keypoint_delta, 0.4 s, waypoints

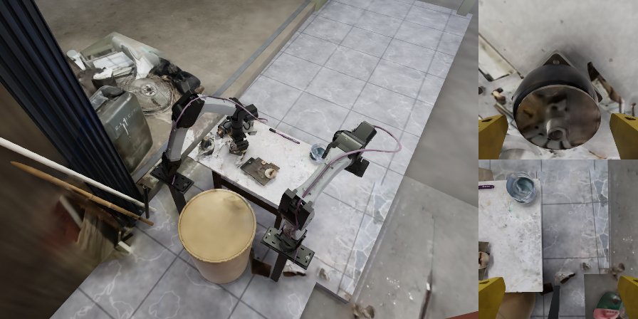R 383 851 607, 25 88 39, 84 1 -55, 94. L -10 1116 918, 1 100 0, 46 0 -89, 84. Camera 1172, 0 81 59, 100 0 0

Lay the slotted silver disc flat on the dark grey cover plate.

L500500500485501528514501471
